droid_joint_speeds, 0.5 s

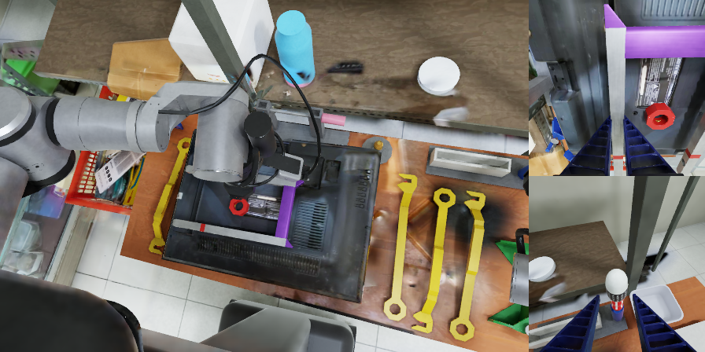R joints 8 -43 -12 -102 -23 33 -65, 431 -530 178, 83 -27 -48, -30 -95 1, 44. L joints -83 30 -78 -93 74 85 97, 332 30 152, 1 6 -100, -100 1 -1, 16. Camera 179 -173 854, 22 23 -95, 18 -96 -20

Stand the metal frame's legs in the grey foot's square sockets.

[0.09, 0.01, -0.04, -0.12, 0.00, 0.04, 0.02, 0.57, -0.04, 0.03, 0.04, -0.04, 0.05, 0.05, -0.01, 1.00]
